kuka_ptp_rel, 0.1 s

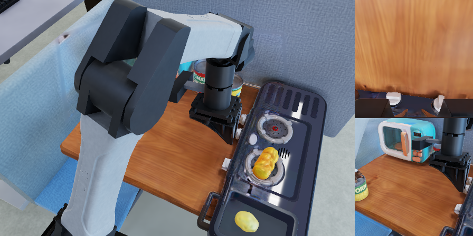R joints -14 121 93 -71 7 -104, 350 -153 58, -17 -9 -98, 99 1 -17, 22. Camera -17 -184 577, 56 26 -79, 42 -91 0

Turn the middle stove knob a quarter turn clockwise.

PTP_REL {A1 0.26, A2 0.58, A3 0.89, A4 2.29, A5 -0.62, A6 0.08}
GRIP(10.4)
